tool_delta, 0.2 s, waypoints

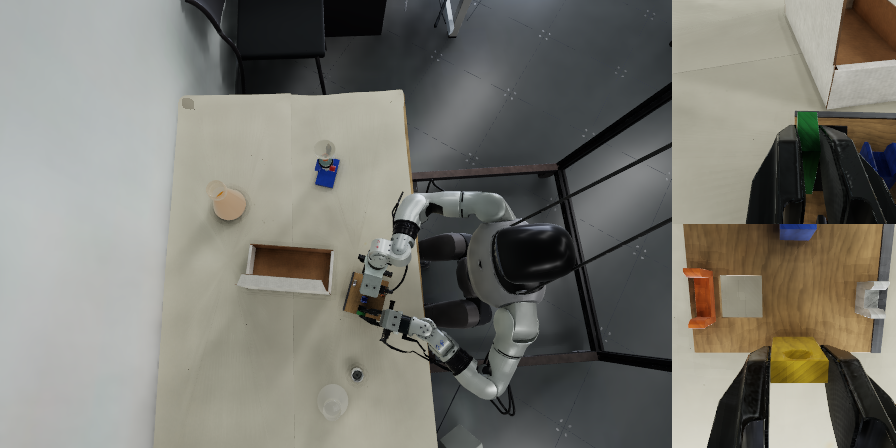R 100 1068 119, -9 96 -28, -96 -1 28, 24. L 76 1061 13, -92 28 26, 28 0 96, 10. Camera 1143, 0 97 25, 100 0 0

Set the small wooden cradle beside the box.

R500501500500500500487 L500499500500501500516
